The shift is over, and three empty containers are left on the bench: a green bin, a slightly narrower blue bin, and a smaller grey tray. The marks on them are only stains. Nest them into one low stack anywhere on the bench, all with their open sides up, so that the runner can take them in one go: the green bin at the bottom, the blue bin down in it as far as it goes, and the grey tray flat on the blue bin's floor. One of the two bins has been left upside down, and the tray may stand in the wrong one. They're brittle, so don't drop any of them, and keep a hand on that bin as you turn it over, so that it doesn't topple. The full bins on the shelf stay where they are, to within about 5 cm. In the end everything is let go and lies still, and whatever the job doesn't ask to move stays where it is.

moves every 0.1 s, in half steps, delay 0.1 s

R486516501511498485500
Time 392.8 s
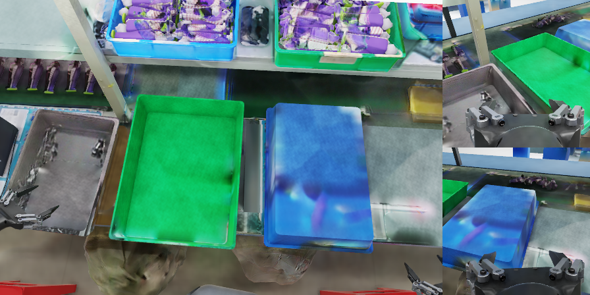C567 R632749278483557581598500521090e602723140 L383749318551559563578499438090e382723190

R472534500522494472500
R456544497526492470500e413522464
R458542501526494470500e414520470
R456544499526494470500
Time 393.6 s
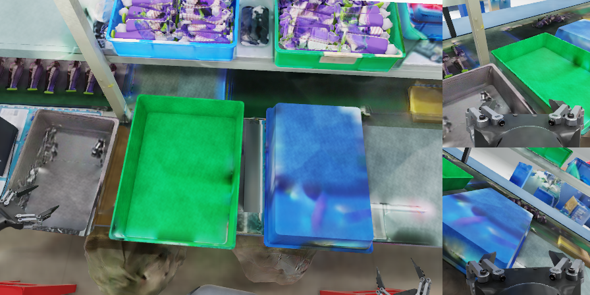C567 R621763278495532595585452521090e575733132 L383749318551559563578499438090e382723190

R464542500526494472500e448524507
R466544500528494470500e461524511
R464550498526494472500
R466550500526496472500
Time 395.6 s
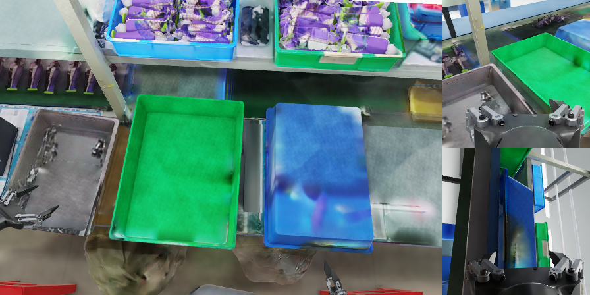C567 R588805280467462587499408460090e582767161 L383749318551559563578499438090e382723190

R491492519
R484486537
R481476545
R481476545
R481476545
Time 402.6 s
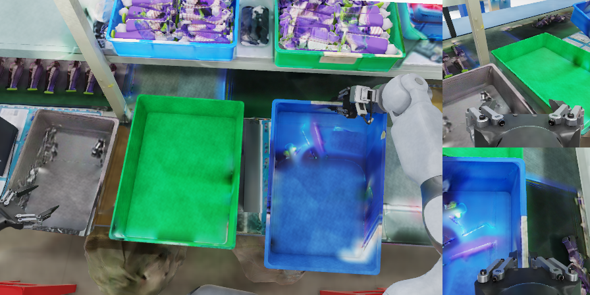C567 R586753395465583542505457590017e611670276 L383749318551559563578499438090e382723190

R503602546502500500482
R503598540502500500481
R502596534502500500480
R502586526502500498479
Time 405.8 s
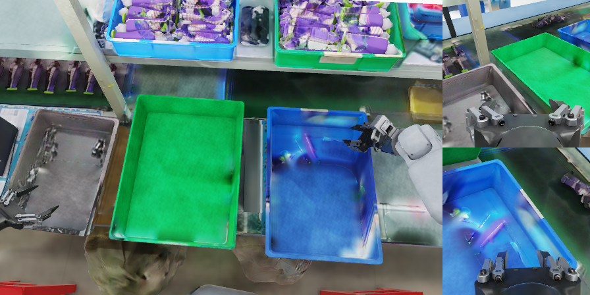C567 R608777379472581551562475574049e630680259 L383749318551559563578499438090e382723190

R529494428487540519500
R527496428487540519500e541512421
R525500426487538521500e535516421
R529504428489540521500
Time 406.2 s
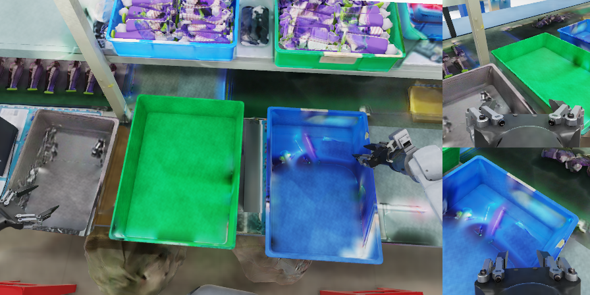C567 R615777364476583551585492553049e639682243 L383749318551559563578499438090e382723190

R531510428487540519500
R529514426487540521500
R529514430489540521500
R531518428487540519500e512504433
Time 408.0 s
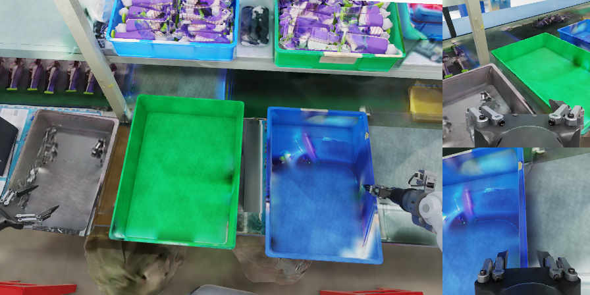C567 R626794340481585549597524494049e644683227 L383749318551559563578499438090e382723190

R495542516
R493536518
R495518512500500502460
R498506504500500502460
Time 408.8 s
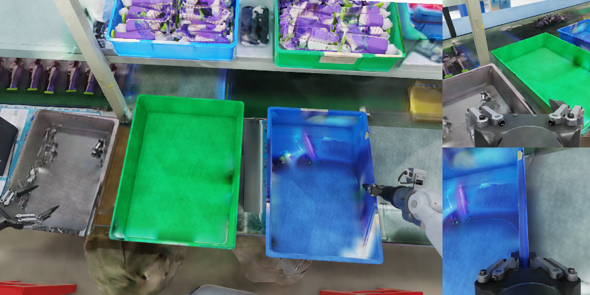C567 R625802344481586548597524494011e641682237 L383749318551559563578499438090e382723190

R500500502500500500489
hold
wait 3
R494466500500500504490
R486432501500500506490
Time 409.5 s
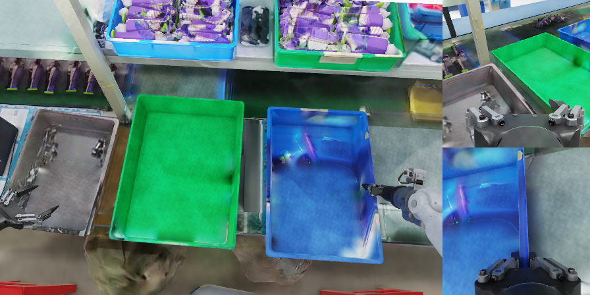C567 R625802344481586548597525494011e641682238 L383749318551559563578499438090e382723190

R472406508502500506490
R459398511504500506490
R439402512504498506490
R425410513e485446493
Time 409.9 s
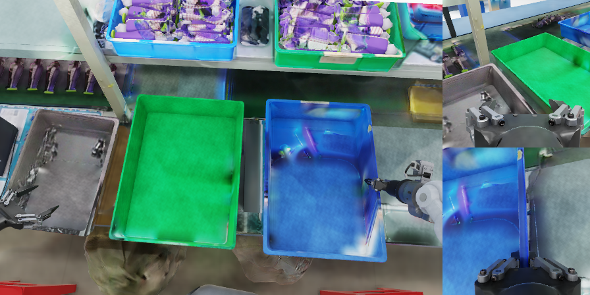C567 R621788343480586547596527493011e642678231 L383749318551559563578499438090e382723190

R405432512e477438514
R399450513
R386474506500500500490
R378480510
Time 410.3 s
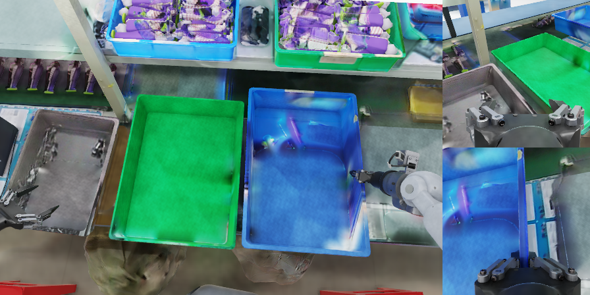C567 R603774346479585548596527492011e638668234 L383749318551559563578499438090e382723190

R372488511
R376496508
R378500508
R376498508
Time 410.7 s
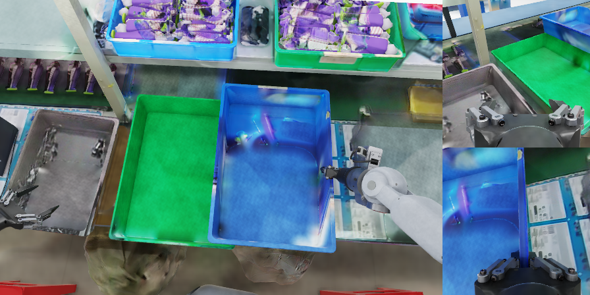C567 R579773348480585548596527492011e631663244 L383749318551559563578499438090e382723190

R376498508
R376498508e468514562
R378498508e472526562
R374498508
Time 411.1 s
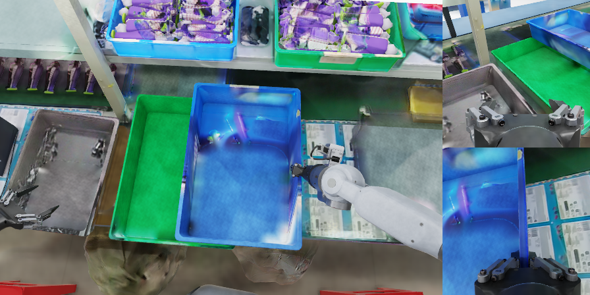C567 R556774350480585548596527492011e623662258 L383749318551559563578499438090e382723190

R374496510
R379498512e458538567
R383496514e462554565
R377496512502500506490
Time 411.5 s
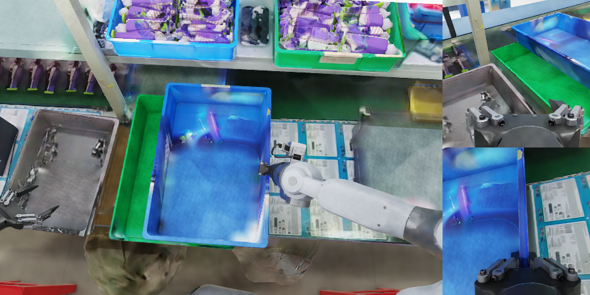C567 R532776351480586548596526493011e613667272 L383749318551559563578499438090e382723190

R375494512
R379496514e436550562
R429492511e470546536
R472492506
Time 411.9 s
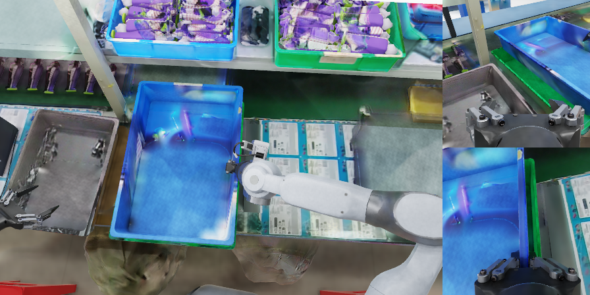C567 R511776353480585549596526493011e602674284 L383749318551559563578499438090e382723190

R499490508
R498492506
R496492506
R496492506
R498492504
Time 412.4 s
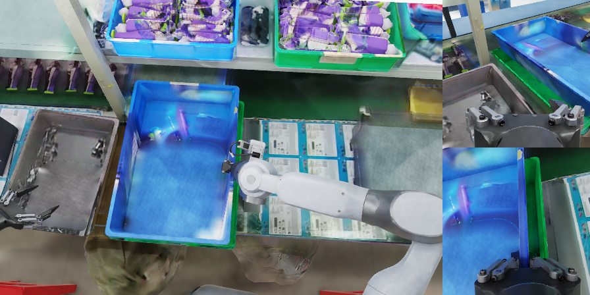C567 R508776353479585548596528493011e601677285 L383749318551559563578499438090e382723190

R498494502
R498496502
hold
hold
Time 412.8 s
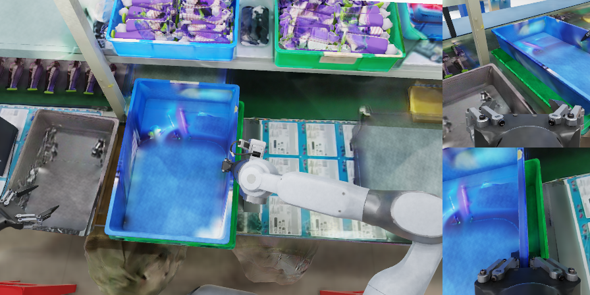C567 R508775353479585549596528493011e601677285 L383749318551559563578499438090e382723190

hold
R498528498498502498490
R498558496
R499578492e503578518
R504578494496500498490e511592513
R502562494
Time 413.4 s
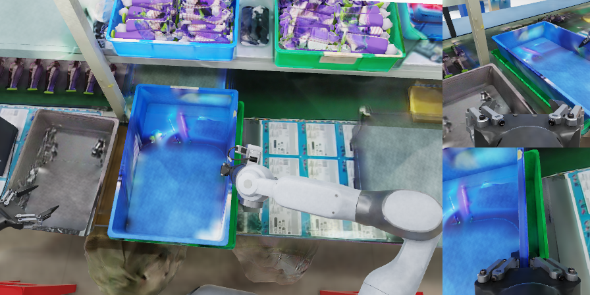C567 R507786353480585549596527493011e601685288 L383749318551559563578499438090e382723190

R500548498
R500536498e506556502
R500534496e510562497
R500520494498502500514
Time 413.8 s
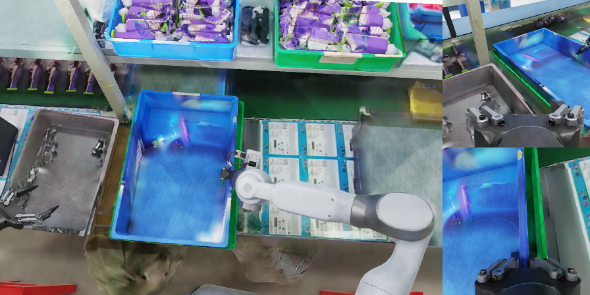C567 R507794354480585549596527492011e602696288 L383749318551559563578499438090e382723190

R500510494498500500512
R499508492498500498510
R503510492
R503510492
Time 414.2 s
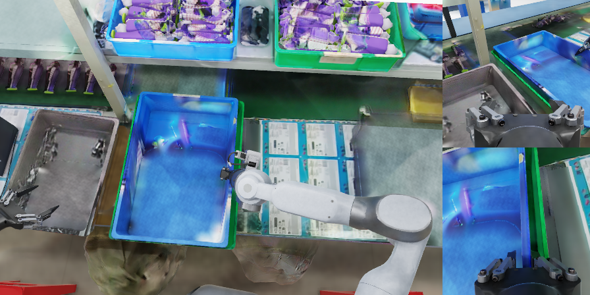C567 R507795354479585549596528492022e602699288 L383749318551559563578499438090e382723190

R505510492
R504510494
R502508494
R502504496
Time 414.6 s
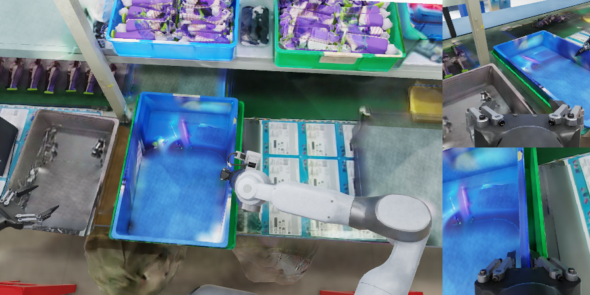C567 R507796353480585548596527491022e602699288 L383749318551559563578499438090e382723190

hold
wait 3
R507474487 L471518514498490500488
R512448473 L440534526494482502488
R516432471e542490473 L426542531492478503479e485476515
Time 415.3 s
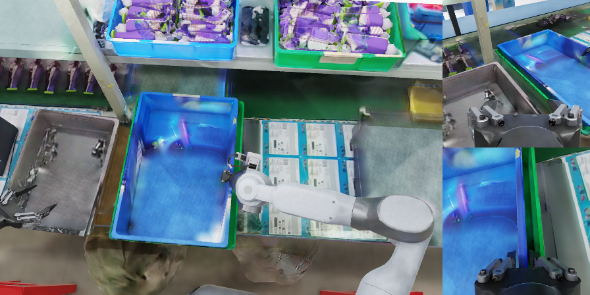C567 R508793351481586547596526491022e604698287 L379752319548560565581499441083e382723191

R518434469e546500471 L428540533494478502485e483474517
R528440468 L428546527492478503479
R538440467 L428544529492478503486
R556440472 L428542531492480503480
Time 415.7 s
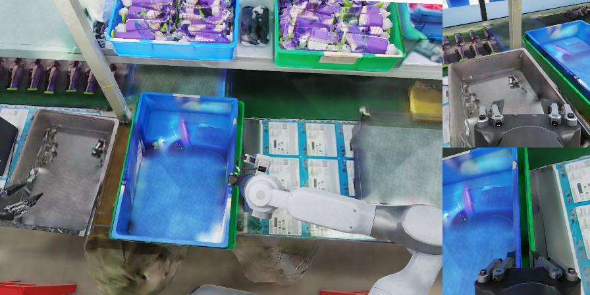C567 R513782345481586547596527491023e611696282 L365759325537563568589498454063e379720194

R566444471e570500435 L428542533494480502486
R580446473e577510423 L426542531494478502489
R582450470 L428542531492478501495e484482533
R549470483 L428540531492478501500e482476537
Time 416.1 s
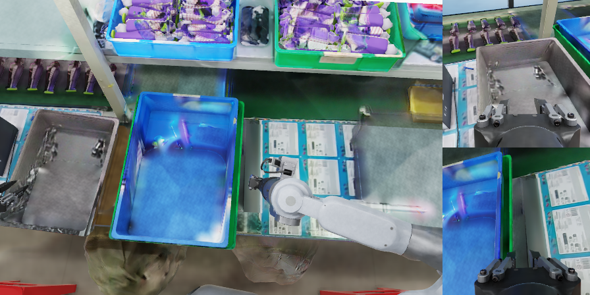C567 R530770338481586547596527491023e626694269 L348768333524567570595498470042e376720201

R512486497 L426546529492478503500
R496496500 L426546527492478503500
R498496502e504520498 L428544529492478503500
R498496502e504520498 L457524517496486502500
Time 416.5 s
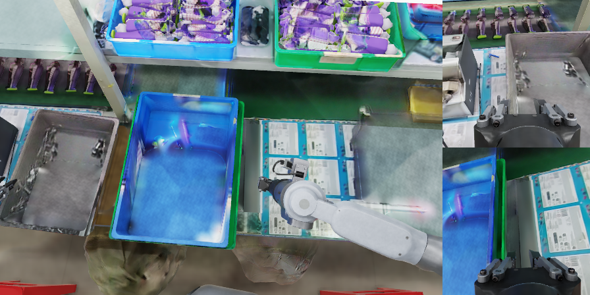C567 R534768336481586548596527491023e630694263 L333777339511571569599498486040e373717209

L486508503e497490508
Le498490500
hold
hold
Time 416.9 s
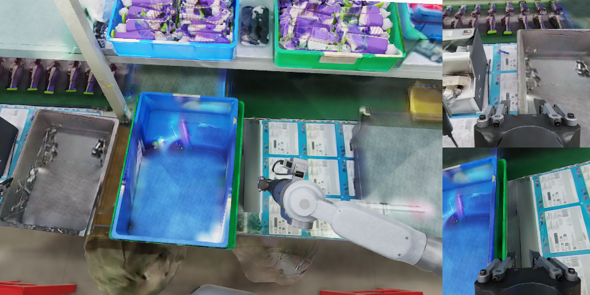C567 R533768336480586548596527491023e630695263 L330779340508572569599499490040e372715212

hold
hold
hold
hold
